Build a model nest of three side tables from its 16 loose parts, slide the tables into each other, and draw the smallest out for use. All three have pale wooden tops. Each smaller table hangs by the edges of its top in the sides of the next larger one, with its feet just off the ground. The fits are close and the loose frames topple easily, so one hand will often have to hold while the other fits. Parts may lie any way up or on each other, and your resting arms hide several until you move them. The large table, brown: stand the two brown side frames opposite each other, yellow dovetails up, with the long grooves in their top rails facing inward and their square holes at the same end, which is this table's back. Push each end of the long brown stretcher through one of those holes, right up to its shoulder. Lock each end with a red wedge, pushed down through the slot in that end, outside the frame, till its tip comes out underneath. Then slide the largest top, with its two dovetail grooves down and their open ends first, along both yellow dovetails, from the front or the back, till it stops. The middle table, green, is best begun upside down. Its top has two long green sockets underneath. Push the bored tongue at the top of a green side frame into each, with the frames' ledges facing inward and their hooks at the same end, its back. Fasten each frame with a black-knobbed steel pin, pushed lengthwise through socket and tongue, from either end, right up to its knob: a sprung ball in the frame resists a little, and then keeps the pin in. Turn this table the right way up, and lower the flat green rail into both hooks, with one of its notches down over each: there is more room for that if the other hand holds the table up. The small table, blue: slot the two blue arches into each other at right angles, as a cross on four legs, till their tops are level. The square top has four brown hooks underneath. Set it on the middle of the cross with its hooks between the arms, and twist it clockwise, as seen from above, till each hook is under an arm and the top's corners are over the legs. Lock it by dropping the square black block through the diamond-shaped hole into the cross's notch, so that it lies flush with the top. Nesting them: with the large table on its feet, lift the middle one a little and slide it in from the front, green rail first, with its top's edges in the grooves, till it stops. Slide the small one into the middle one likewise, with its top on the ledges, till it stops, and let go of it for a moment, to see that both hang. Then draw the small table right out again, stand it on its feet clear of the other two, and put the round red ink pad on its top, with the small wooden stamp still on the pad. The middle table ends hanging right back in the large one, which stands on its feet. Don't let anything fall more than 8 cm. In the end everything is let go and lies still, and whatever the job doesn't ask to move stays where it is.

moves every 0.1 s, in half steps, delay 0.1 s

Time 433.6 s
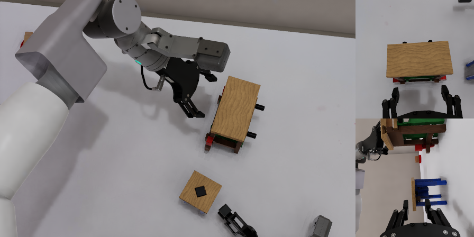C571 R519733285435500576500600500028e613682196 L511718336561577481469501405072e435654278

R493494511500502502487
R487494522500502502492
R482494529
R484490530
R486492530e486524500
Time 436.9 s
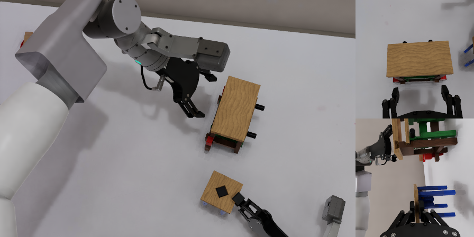C571 R527726291429500571498600499006e615678196 L511718336561577481470501405072e435654278

R622500583502490498494
R608510599502492498494
R595512606504492497494
R565514596504494497494
R544512587e460540564
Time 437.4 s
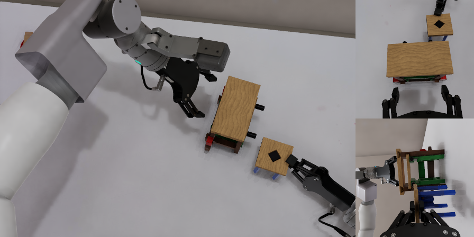C571 R553729312422500562499600499006e613680204 L511718336561577481470501405072e435654278

R512508561e468532545
R496502543500500502494
R489500524
R490498515
R495500507
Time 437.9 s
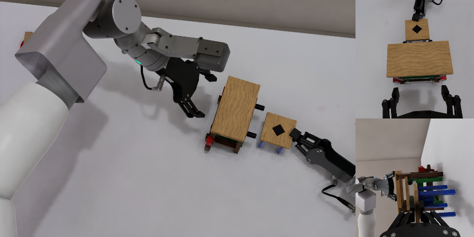C571 R554731323421499561499600500006e607686215 L511718336561577481470501405072e435654278

hold
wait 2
R498498502 L502504500
R496498501 L506506497
R490496501 L511512494
R486496502 L515518492
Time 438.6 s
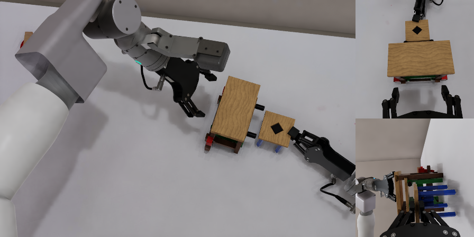C571 R553731324421500561499600500006e606686215 L512719336561577482470501405072e435654278

R484498504 L515520490
R481498507 L513518492
R480498505 L513514492e514496502
R482496504 L511512494e513492504
R486498504 L504508497
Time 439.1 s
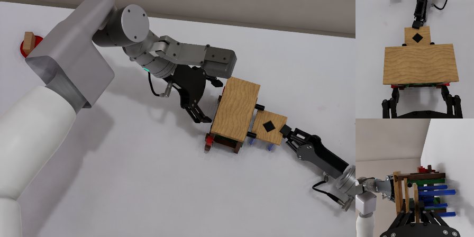C571 R549730325421500561499600499006e606687216 L515723335561577481470500405072e437655278

R488498504 L504504497
R490498503 L504500497
R490496503 L504500497
R492496503
R494496503
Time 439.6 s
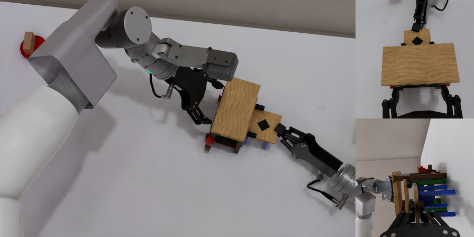C571 R547730326421500561499600499007e605687216 L515724334561577481470500405072e437654278

R496498503
R496498503 Le508492503
R498498500 Le508492503
hold
hold
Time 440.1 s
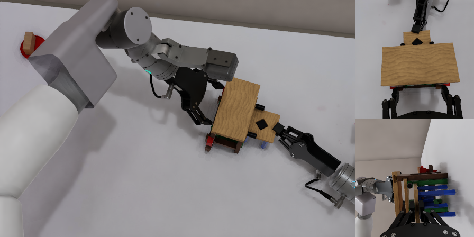C571 R546730326421500561499600500007e605687217 L515724334561577481470500405072e438654278

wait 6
R498500502
R494500503
R485500506
R475500509
R469500510
R467498510
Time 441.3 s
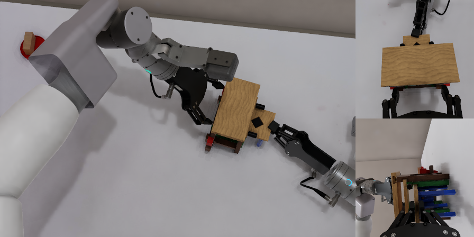C571 R543730328421500562499600500007e604688217 L515724334561577481470501405072e438653278

R465498509
R467498508
R471498508
R473500508e484518502
R477500507e486518500
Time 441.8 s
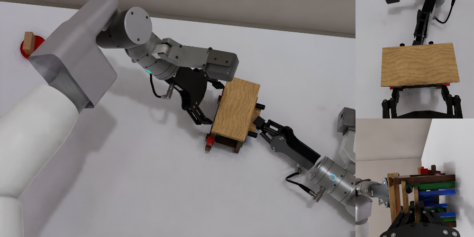C571 R536730330421500561500600500007e601690219 L515724334561577481470501405072e438653278

R480498505
R486498504
R486498504
R488500504
R490500501
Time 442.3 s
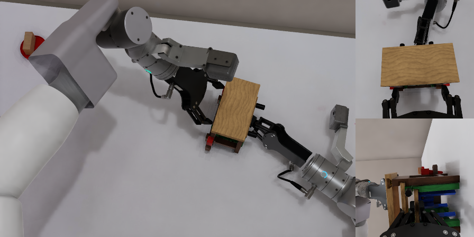C571 R532730331421500561499600500007e599692220 L515724334561577481470501405072e438653278

R494500501
hold
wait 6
R500498500500500500514 L496494503
R500500498500500500507 L492490503
R502500498 L485482506
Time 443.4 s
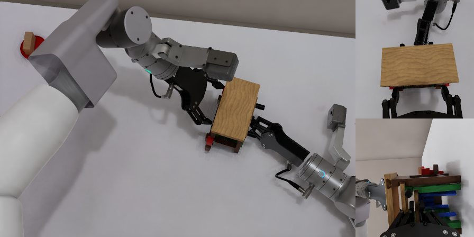C571 R531730331421499561499600500011e599692220 L515724334561577481469500405072e437653278

R506500499 L479476507
R510502499 L477470509
R512502496 L477470509
R520502495 L483478508
R524504495 L487484508e502484502
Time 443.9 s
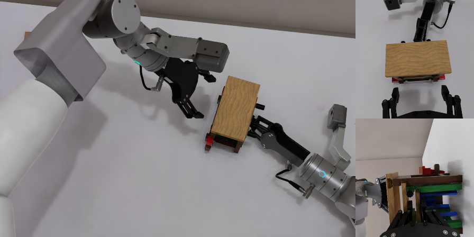C571 R532730331421499561499600500013e599692220 L510718335561577481469500405072e435650278

R522504495 L492492503e506486501
R518504496 L493502505
R512504496
R508504499
R508504499
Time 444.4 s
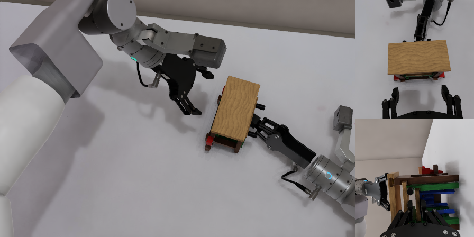C571 R534730330421499561499600500013e600692219 L510716336561577481469501405072e435648278

R506502499
R506502499
R506502499
R506502499
R506502499
R506502499
R506502499
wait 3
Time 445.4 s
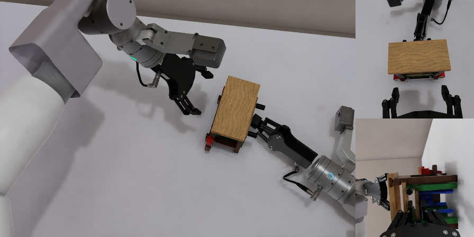C571 R535730330421499561499600500013e600691219 L509716336561577481470501405072e434648278

hold
R496500501 L484502504500492500500
R492500501 L471506510500484500500
R486500504 L440510518498468500500
R483500506 L422512522498456500500
R482498504 L393518530500444500500
R485498506 L385520531500436500500
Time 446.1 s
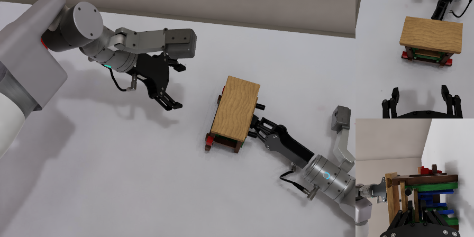C571 R533731330421500561499600500013e600692219 L496719342564577499498501400072e419647272

R488498504 L377522530498432500500
R490496503 L381520528500434500500
R494496503 L381520530500434498500
R494496503 L383522530500434498500
R494496503 L381524532500434500500
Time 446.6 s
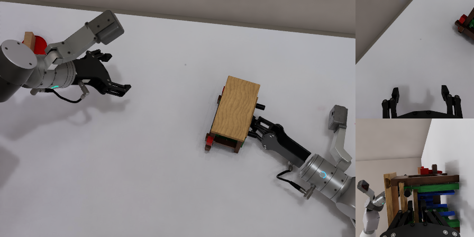C571 R532731331421500561499600499013e599692220 L463724353552577538558501419072e397648257

R496498503 L381522532498434500500e468532458
R496498503 L381524532498434500500e478534469
R496498503 L383524534500434498500
R496496503 L387526531500438498500
R496496503 L389524533500440500500
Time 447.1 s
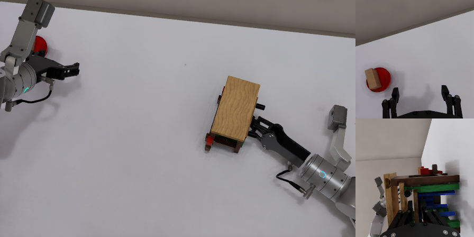C571 R532731331421500561499600499013e599692220 L431730363520577561595500469072e391654249

R496496503e496508497 L412526534500452500500
R496496503e495508495 L440528534500466500500
R496498501 L465528529500480500500
R496500499 L485526524500490500500
R494500499 L496520517
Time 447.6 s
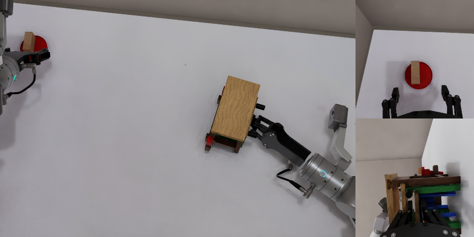C571 R532730331421500562499600500013e598693219 L413737371498577564600501502072e395658253

R496500499 L501514510
R496498501 L501506504
R496498501
R496498501
R496498501
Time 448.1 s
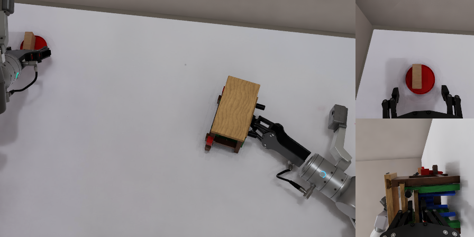C571 R532730331421500562499600500013e598693219 L413739372498577564600500503072e397659255

R494498501
R496498501
hold
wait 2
R498500500502500500486 L501506506
R498500500502500500486 L501512510500502500500
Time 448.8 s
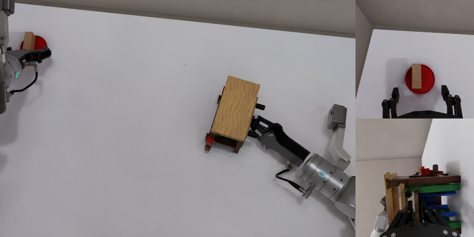C571 R531730331421499561499600500010e598693219 L413739373498577564600500503072e397660255

R500500500500500500494 L500520514
R500500500500500500494 L496526519500502500500
R504500499500500500494 L498526516
R510500499 L496522515
R518500496 L498518512
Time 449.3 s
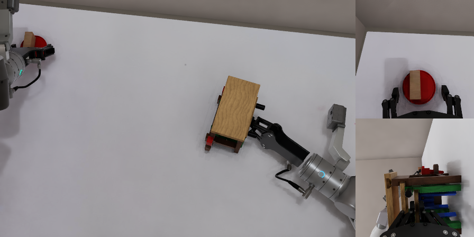C571 R531730331421499561499600500006e598693219 L413744377499577564600500501072e401662259

R526500495 L498516512
R533500492 L497512508
R537500489 L496508503
R539502491 L498504500
R537500491
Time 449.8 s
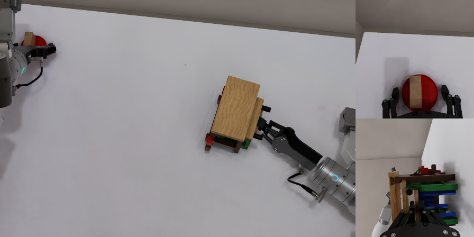C571 R538730329421499561499600500006e601692217 L413747379499577564600500502072e405664261

R537500491
R539500489
R539500489
R539500491
R539500491
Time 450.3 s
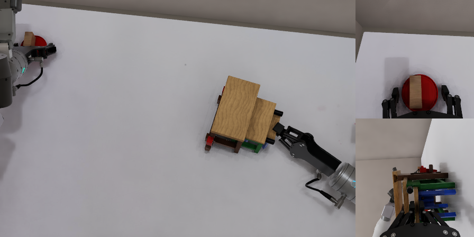C571 R547730326421499561499600500006e604690215 L413747379499577564600500502072e405664261

R541500491
R554500485
R568500481
R576504480
R572504482
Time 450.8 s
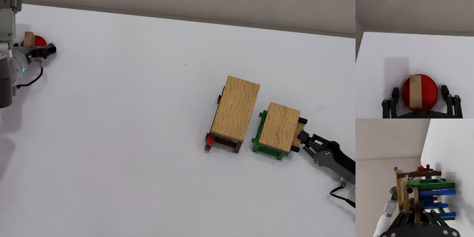C571 R560731322420499561499600500006e606687213 L413747379499577564600500501072e405664261

R555504489
R541506492
R522506495
R508506499
R502506498
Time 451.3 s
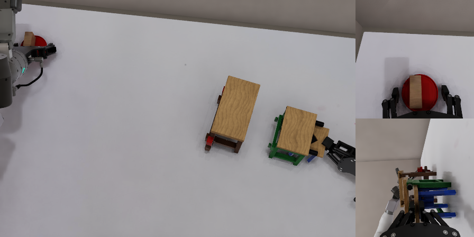C571 R570731319421499561499600501007e607686213 L413747379499577564600500501072e405664261

R502506498
R500506500
R500506500
R500506498
R502506498
R502506498
R502506498
R500506498
R500506498
R500506498
R500506498
R500504498
R500504498 L499494496
R500504498 L499488490
R500504498 L500476482
R500504498 L503466477
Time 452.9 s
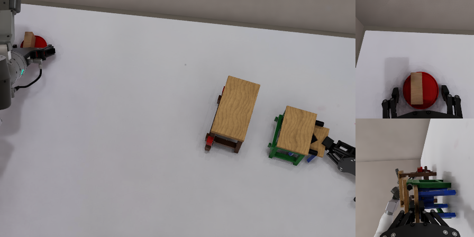C571 R570731319421498561499600501007e607686213 L413746377499577564600501502072e403663260

R500504498 L510456472
R500504498 L518450465
R500504500 L543446462500504500500
L566444463
L602442462502508498500
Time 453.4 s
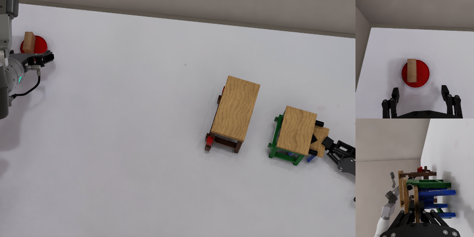C571 R570731319421499561499600501006e607686213 L417736368498577563600501502072e395658253

L620442460502508498500
L636444458502508498500
L640444459502510498500e514512514
L646448456502512498500e523518523
L645456453500510498500
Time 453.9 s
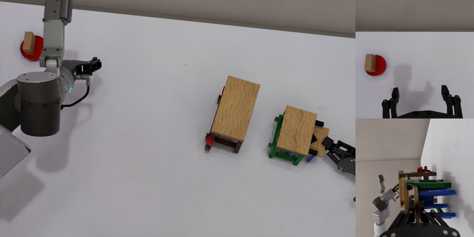C571 R570731319421499561499600501006e607686213 L447722358501577564600501497072e395657254

L645460453500510498500
L645456454502510498500
L643458453502510500500
L645462451502510500500
L645466451502510498500
